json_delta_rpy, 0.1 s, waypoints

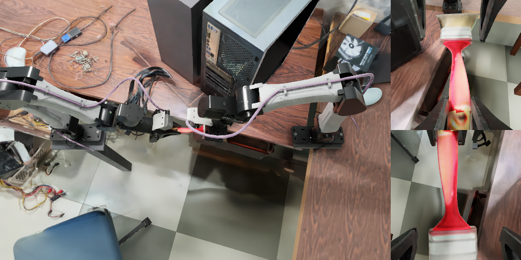R -14 -33 154, 2 43 -90, 100 -2 1, 74. L -20 66 144, -2 -92 -40, -100 1 3, 19. Camera -287 -6 979, 30 1 -95, 1 -100 -1

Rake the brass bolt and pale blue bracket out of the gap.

{"right": {"position": {"x": -3.1, "y": -4.3, "z": 0.3}, "rotation": {"roll": -1.0, "pitch": 0.9, "yaw": 0.7}, "grip": 0.84}, "left": {"position": {"x": -0.1, "y": 0.5, "z": 0.6}, "rotation": {"roll": 0.0, "pitch": -0.4, "yaw": -0.1}, "grip": 0.00}}
